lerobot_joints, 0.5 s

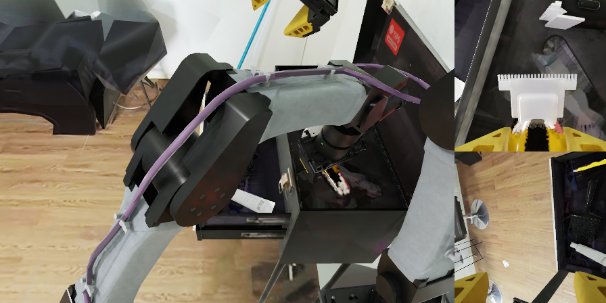R joints 11 108 127 -82 -26 33, 393 -79 317, 33 51 -80, -16 -80 -58, 60. L joints -61 128 107 -55 -13 -76, 269 -181 76, 31 -10 -94, 26 -95 19, 32. Camera -79 45 563, 62 -6 -78, -10 -100 0
{"right_j1.pos": 10.9, "right_j2.pos": 107.7, "right_j3.pos": 127.0, "right_j4.pos": -81.6, "right_j5.pos": -26.0, "right_j6.pos": 33.1, "right_grip.pos": 64, "left_j1.pos": -60.9, "left_j2.pos": 127.6, "left_j3.pos": 107.1, "left_j4.pos": -55.1, "left_j5.pos": -12.8, "left_j6.pos": -76.3, "left_grip.pos": 34}

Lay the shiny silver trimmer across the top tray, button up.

{"right_j1.pos": 10.9, "right_j2.pos": 107.7, "right_j3.pos": 127.0, "right_j4.pos": -81.6, "right_j5.pos": -26.0, "right_j6.pos": 33.1, "right_grip.pos": 63, "left_j1.pos": -64.1, "left_j2.pos": 110.4, "left_j3.pos": 85.0, "left_j4.pos": -33.5, "left_j5.pos": -29.5, "left_j6.pos": -54.2, "left_grip.pos": 23}
